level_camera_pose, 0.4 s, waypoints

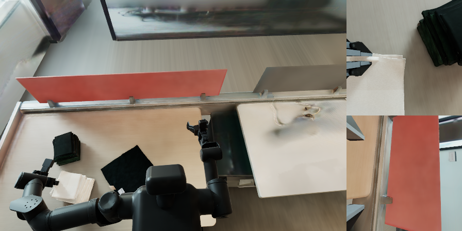R 151 1173 682, -20 28 94, 98 2 21, 107. L -762 1283 279, 3 99 14, 99 0 -17, 9. Camera 1402, 0 85 52, 100 0 0
R538793420480528594598502521107 L310821320503599514599500483009

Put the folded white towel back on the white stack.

L310821320503599514599500484042
